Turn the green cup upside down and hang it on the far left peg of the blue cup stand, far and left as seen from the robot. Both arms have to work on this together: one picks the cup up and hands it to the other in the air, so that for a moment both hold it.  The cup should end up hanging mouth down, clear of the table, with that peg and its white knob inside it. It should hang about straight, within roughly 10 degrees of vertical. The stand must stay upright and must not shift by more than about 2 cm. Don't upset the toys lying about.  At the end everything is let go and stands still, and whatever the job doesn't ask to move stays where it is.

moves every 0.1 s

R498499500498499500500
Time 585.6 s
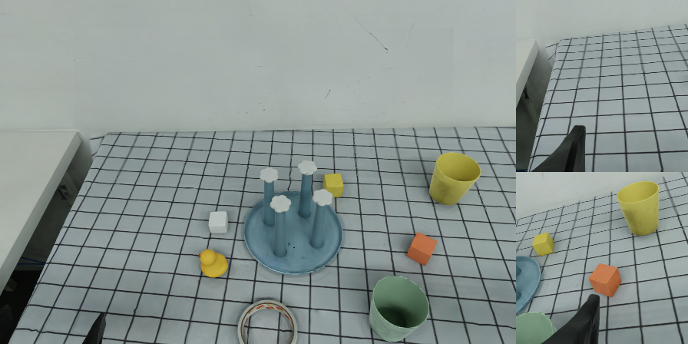C547 R578609290499539592596526490101 L431604293502529596599511494101

R496499500497497499500
R491497500493493498500
R486493501490489496500
R483491502488487495500
R482491503487486494500
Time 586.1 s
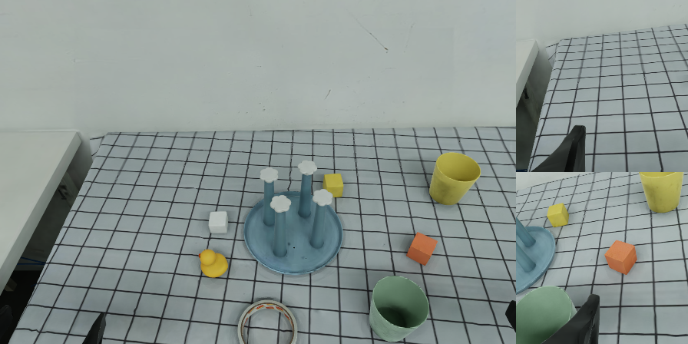C547 R573609290490549586597524497101 L431604293502529596599511494101

R481492504486485493500
R480493505486484492500
R480494506486483491500
R480495506487483490500
R478497506487482490500
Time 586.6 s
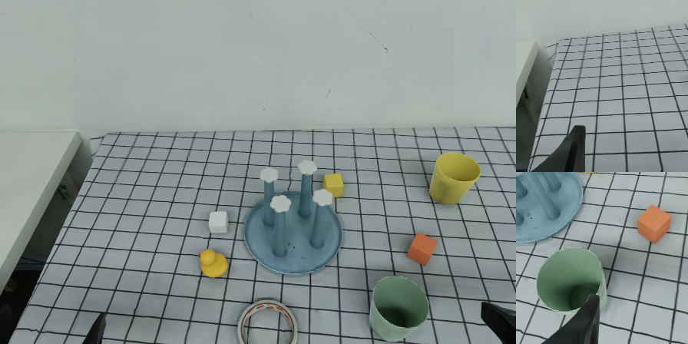C547 R566607291480568571598515514101 L431604293502529596599511494101

R476498506487482491500
R474500507487483491500
R474501507488483491500
R474503507489484490500
R478504506491485490500
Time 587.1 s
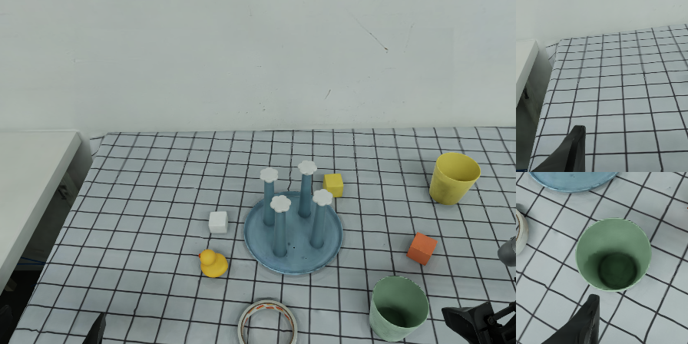C547 R555608293473584548592508538101 L431604293502529596599511494101

R482503505493488492500
R486503504494491493500
R488502503495492494500
R490502503496493495500
R491501503497494496500
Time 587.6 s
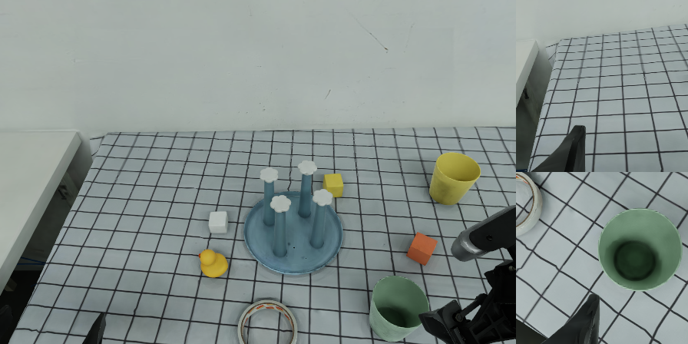C547 R549609294475589537588505547101 L431604293502529596599511494101

R492501503498494496500
R492501503498494496500
R492501503498494495500
R494500503499495496500
R497499502500497497500
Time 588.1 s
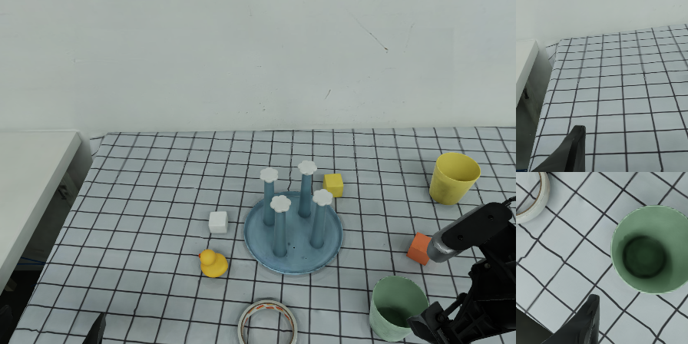C547 R546611295477592532585503552101 L431604293502529596599511494101

R499499502
R500498502
R500498502
R500498502
R500499502
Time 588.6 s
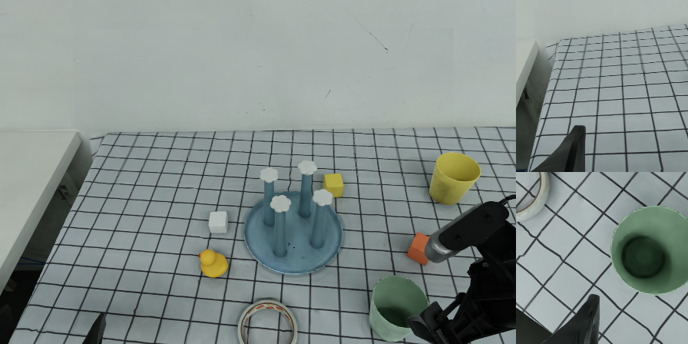C547 R546611295478592532585502553101 L431604293502529596599511494101

hold
hold
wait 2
R496507503500499501500
R492515506
R488526511500498501500
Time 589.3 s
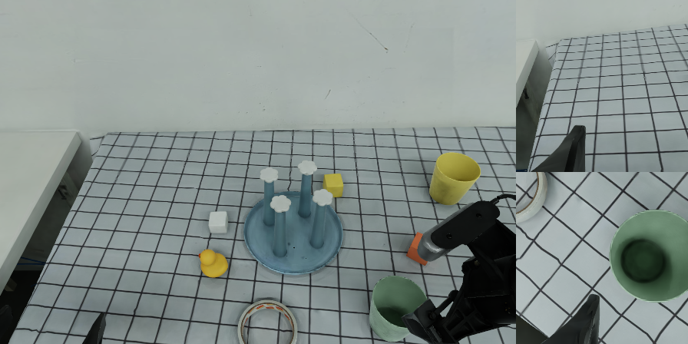C547 R546612296478592531584502553101 L431604293502529596599511494101

R486532512
R487532511
R490522508
R493518506
R494517506
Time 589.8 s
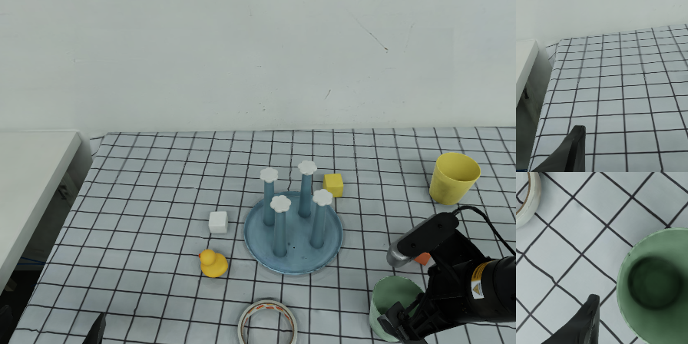C547 R541624301478593531583502555101 L431604293502529596599511494101

R495517505
R496515504
R497512503
R498510502
R499510502
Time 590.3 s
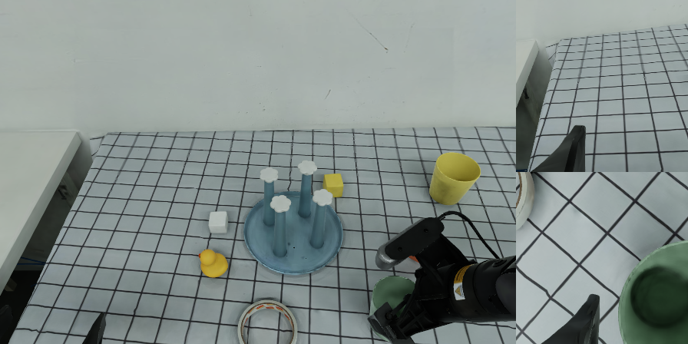C547 R539628302478592531583502555101 L431604293502529596599511494101

R499510502
R499510502
R499508501
R500505500500500501494
R501503499500500501494
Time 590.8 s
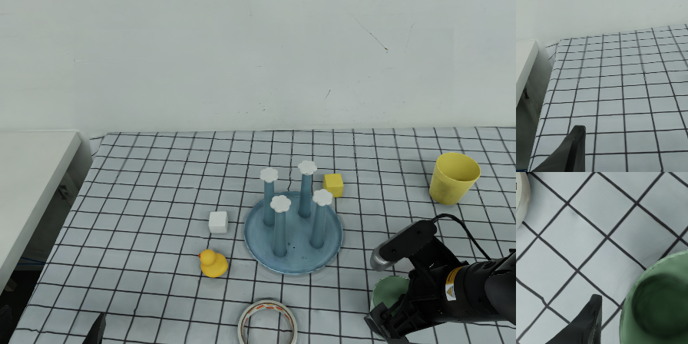C547 R539631304477592531583502556097 L431604293502529596599511494101

R502502498500499500488
R501502498500500501488
R502502498500501501488
R501501499500501501488
R501500500500501500488
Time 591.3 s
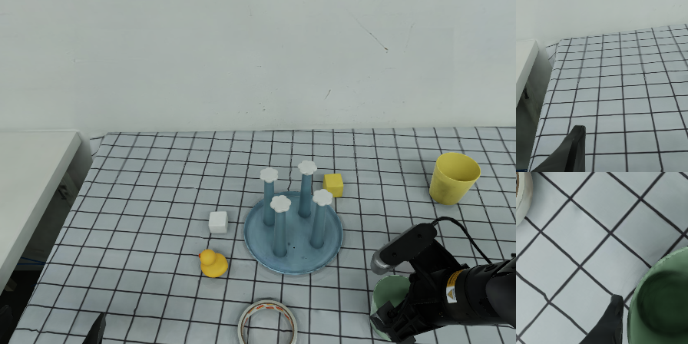C547 R539632303477592530583503556075 L431604293502529596599511494101

R501500501501500500488
R501499501501500500488
R501499501500500500494
R501500500500500500494
R500500500500500500494
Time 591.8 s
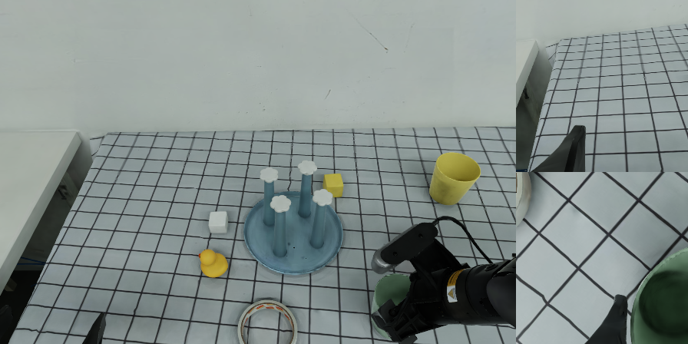C547 R539632303477592531583502556073 L431604293502529596599511494101

R500500499500500500504
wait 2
R500493499 L501499500499500498500
R500487500 L502498500498500496500
R498476500499501501500 L506495501496500490500
R496467501498503503500 L510492502494499485500
R491466503496507506500 L514489503492499480500
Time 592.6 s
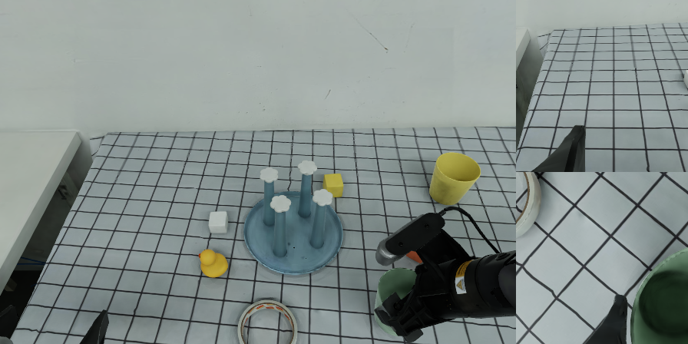C547 R539626303476592530583503556073 L432604293504532595600503494101

R488471503494510509500 L516488503491499478500
R485478503492514513500 L517487504490499478500
R483482503491515515500 L519487505490499478500
R481483504490516516500 L520487506490499478500
R480482505490516516500 L521486506490499477500
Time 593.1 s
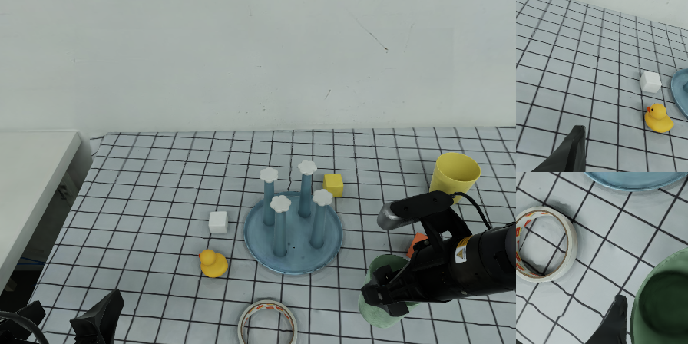C547 R533617304465590525590524537073 L440600295516543589595469498101

R479481506490515517500 L522485507490499477500
R478482507490515517500 L523484508489499478500
R478481508490514517500 L523483509489499477500
R477480508490514517500 L525483509489498477500
R477478509490513518500 L524482510489498478500
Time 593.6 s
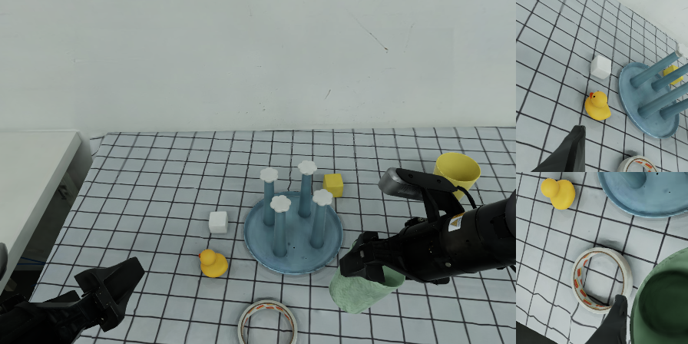C547 R525610307451584523587547514073 L449595297531549581580440506101

R477476510490513519500 L523481511489498479500
R478474511490512519500 L522479514490498479500
R478472512490511519500 L524478514490499478500
R478471513490511519500 L526478513489500477500
R478469513490511520500 L526478514489501477500
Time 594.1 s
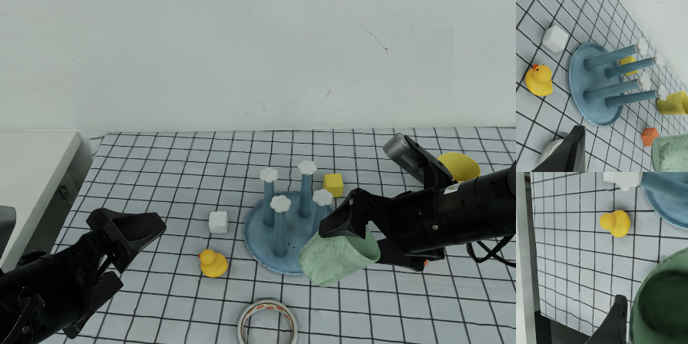C547 R517600313435572524573568491073 L459587302545550574559421518101

R479467514491510521500 L525477515489501477500
R480466515491510521500 L525476516489501477500
R481464516492509521500 L525475516490502478500
R482462516492509521500 L525475517489502478500
R484460516492508522500 L525474518489501477500
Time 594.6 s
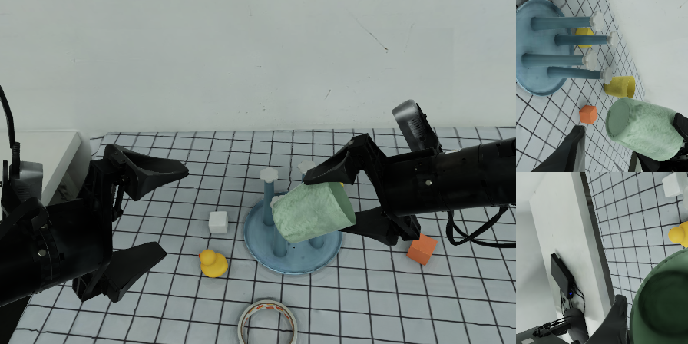C547 R512587320422555529549583473073 L470579308560545566533411531101

R485458517492508522500 L524474519489501477500
R487456518493507523500 L523473520489501476500
R489455518494507523500 L523472521489502477500
R491457517495506522500 L521473520490502478500
R492458516495505521500 L519475519490502479500
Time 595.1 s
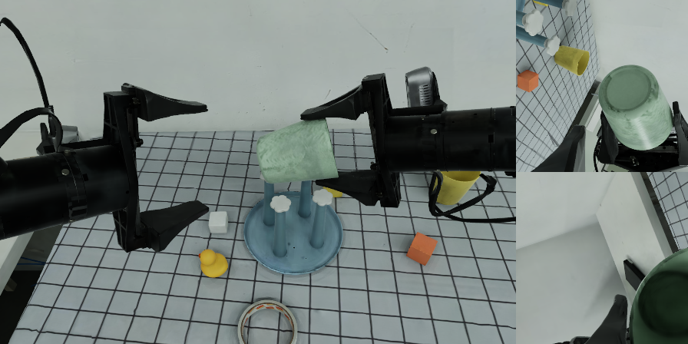C547 R509572328413534537519590461073 L479570317572535559506411545101

R494466512496503516500 L514480513493502484500
R495473508497502512500 L511485509495502488500
R496483503499500508500 L507490505497502493500
R496489501500499505500 L504494502499502496500
R497492500500498503500 L503496501499501497500
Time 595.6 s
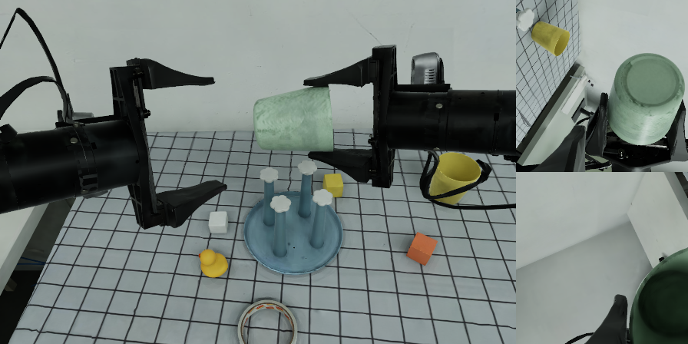C547 R509566331412525540507590458073 L483566320577530557496414550101

R497493499501498502500 L502496500
R496493499501498502500 L502497500
R496493499501498502500 L502497500
R497494499 L502497500
R498496499 L501498500
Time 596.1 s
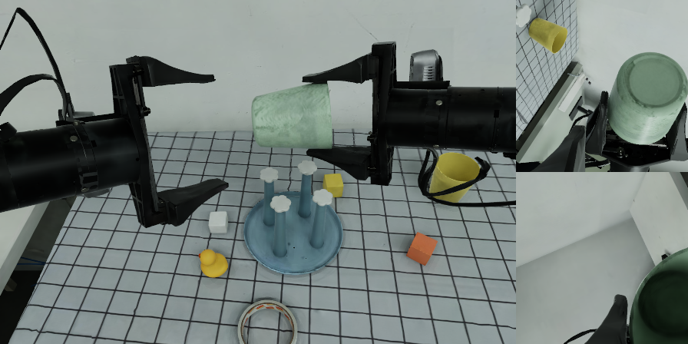C547 R508565331411524539506590458073 L483565320577529557495414551101

R499498499
hold
hold
hold
L504503506501501499500
L507507512501502497500
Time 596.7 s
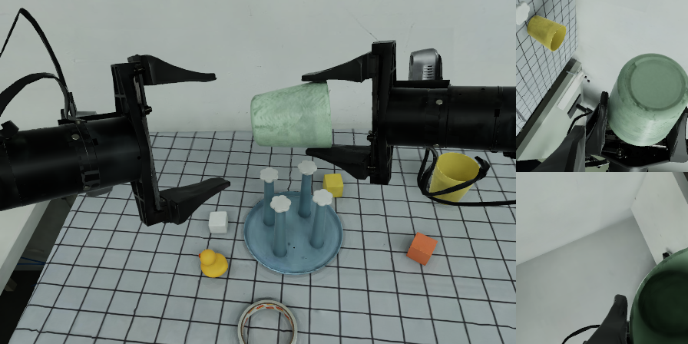C547 R508564331411523539506591458073 L484565321578528556494414551101

L514510518501503497500
L518511519502503497500
L519509518502503498500
L513506513
L511503510
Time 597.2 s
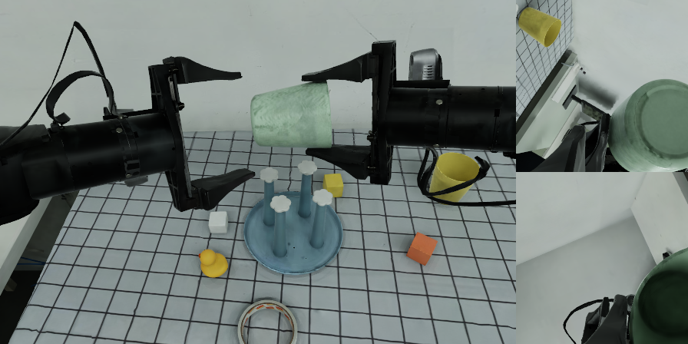C547 R508564331411523539506591458073 L490569328581524553492415552101

L511503508
L511503508
L510503507
L508502506
L506502505
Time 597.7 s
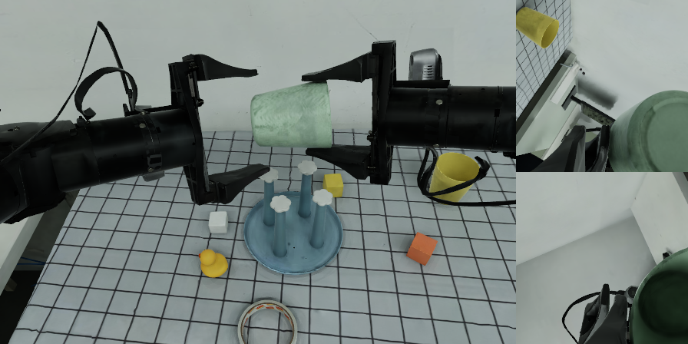C547 R508564331411523539506591458073 L494570331581524553492415551101

L506502505
L507502505
L507502504
L504501503501499501494
L502501501501500501494
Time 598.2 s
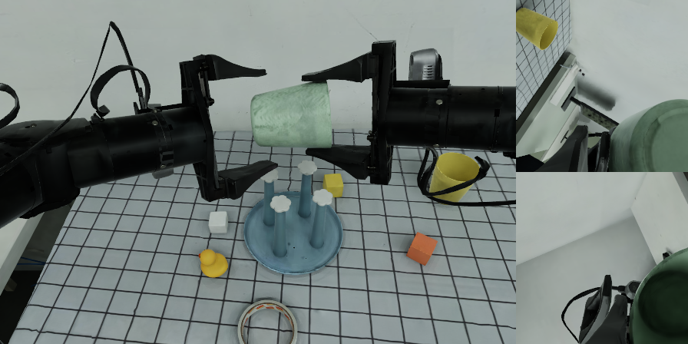C547 R508564331411523539506591458073 L496571332581524553492415551098

L501500501502500501488
L501500500502500501488
L501500500501500501488
L501501500501500501488
L500501500500500500488
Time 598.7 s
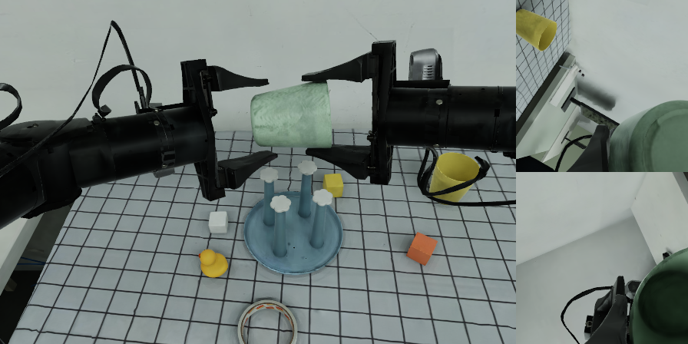C547 R508564331411523539506591458073 L496571332581524553492414551076

L500501500500500500488
L500500500500500500488
L500501500500500500488
L500501500500500500488
L500500500500500500488
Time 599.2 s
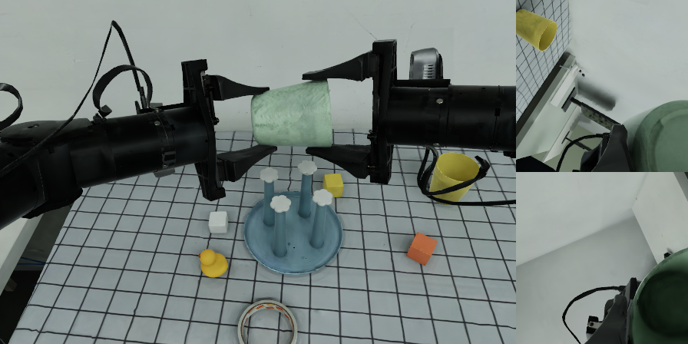C547 R508564331411523539505591458073 L496571332581524553492414550059

L500500500500500500494
L500500500500500500494
L500500500500500500494
L500500500500500500504
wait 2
R500500500500500500528
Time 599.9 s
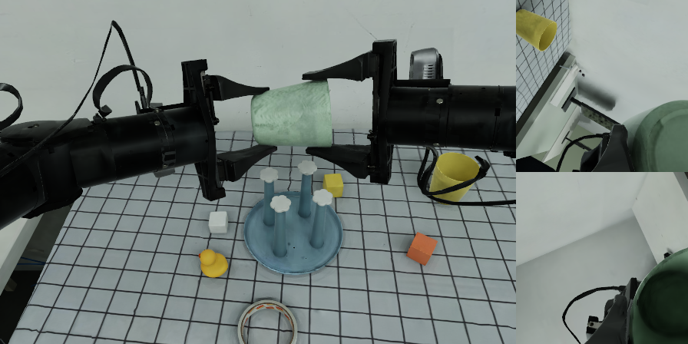C547 R508564331411523539505591458078 L496571332581524553492414550059

R500501500500500500528
R500501500500500500517
hold
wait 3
R505499498 L500501499
R511497495
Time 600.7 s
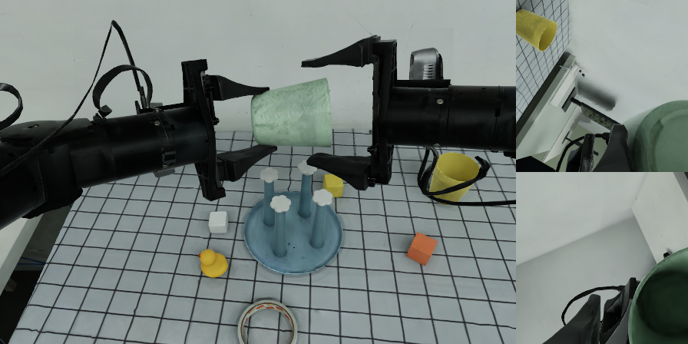C547 R509564331411523539505591458100 L496571332581524553492414550059

R524494489 L500504497501501504500
R534490484 L501507495503502507500
R532491484 L502508494503503507500
R532491483 L502510491504505510500
R535491482 L502512488506506513500
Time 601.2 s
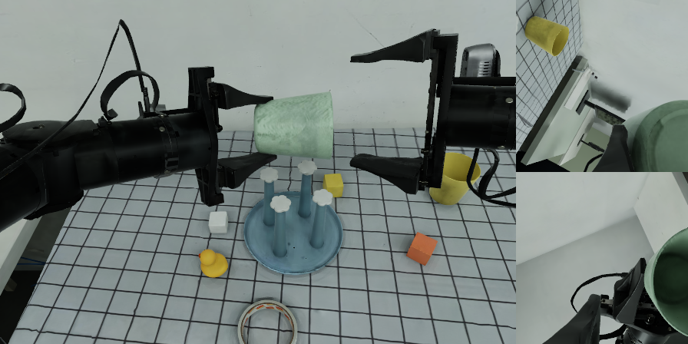C547 R521560326411522539504591459100 L497574331581529551501412548059

R531493484 L502512488506506513500
R524494486 L501513487508507516500
R519496488 L499515485510508518500
R513498492 L497517485511509521500
R507500495 L496517486512509521500
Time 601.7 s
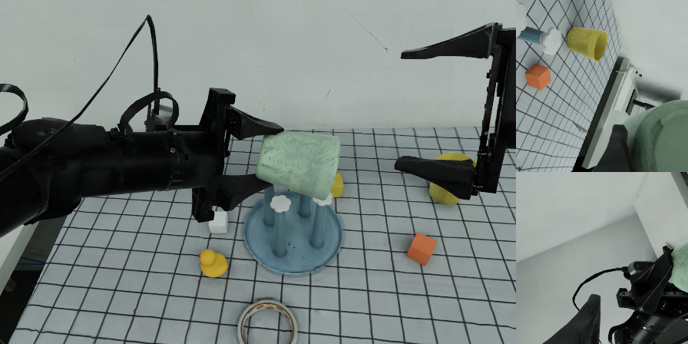C547 R530557322410522539505591459100 L496580326578542546526411537059

R503501497 L494517487512509521500
R502501498 L493516488513509521500
R502500499 L491515490513508521500
R502500499 L490514492513508521500
R501500499 L489513493514508521500
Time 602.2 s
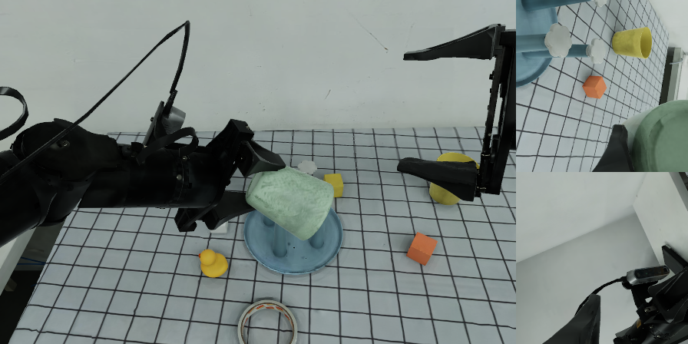C547 R530558322410522539505591459100 L493587322571556544555418517059

L488511495514509520500
L488509496514509520500
L487508497515509520500
L487506499516508520500
L486504501516508519500
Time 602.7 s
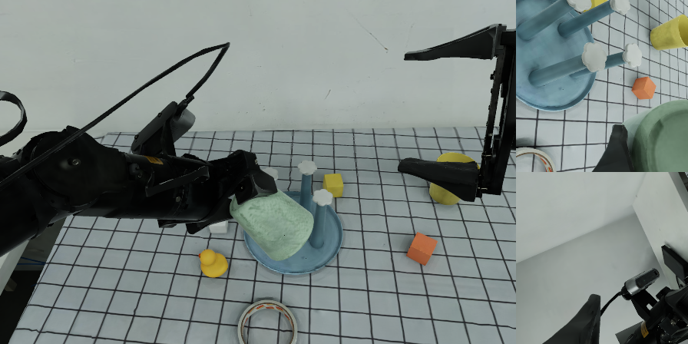C547 R530557322411522539505591458100 L489590321560565546575435494059

L486502502516508519500
L486501502516509519500
L487499503517509519500
L487497504517509518500
L487495505518509518500
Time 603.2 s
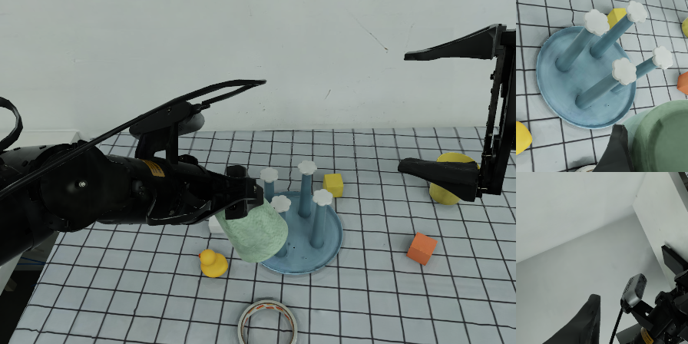C547 R530557322411522539505591458100 L484591323550570552587459472059

L488493506518509517500
L489492506518509517500
L490491506517508515500
L492492505513506512500
L494491505512506511500
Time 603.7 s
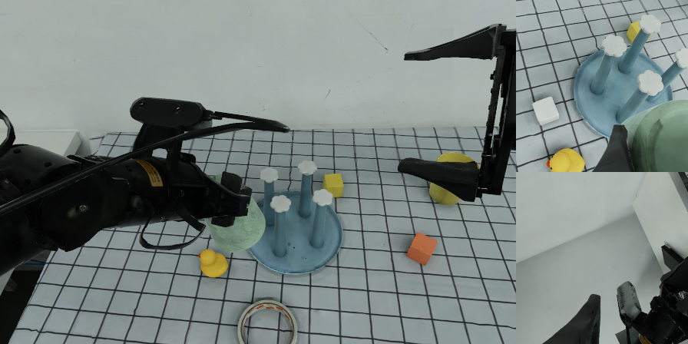C547 R530557322411522539505591458100 L480588325542569560589484456059

L494490505513506510500
L496489505511505508500
L496490504510504506500
L497492503508504505500
L498492502507503503500
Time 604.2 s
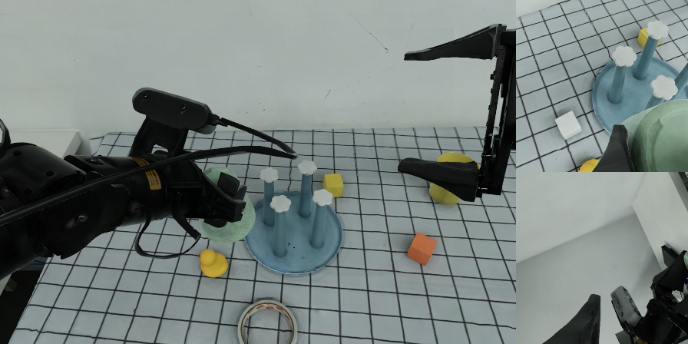C547 R530557322411522539505591458100 L479586326539567563587497450059

L499494502505502502500
L499495501504501501500
L500495501503500500500
L500495501
L500495501
